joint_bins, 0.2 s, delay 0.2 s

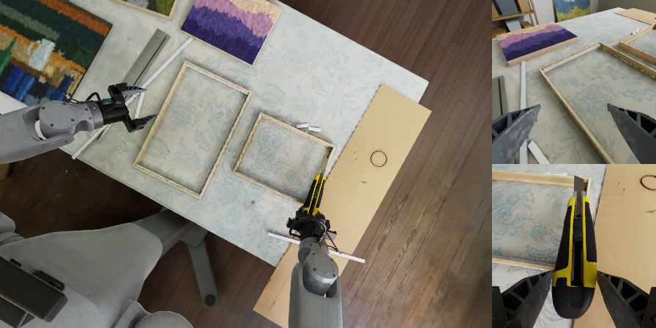R joints -36 9 -8 -109 81 13 -1, 335 -404 63, 54 13 -83, 21 -98 -1, 47. L joints 112 -23 -76 -120 -51 20 3, 382 187 92, 67 -43 -61, -54 -84 -1, 83. Camera 323 -180 960, 5 2 -100, 48 -87 0

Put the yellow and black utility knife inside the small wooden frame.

129 121 132 136 112 130 146 7 109 110 145 129 138 145 131 255
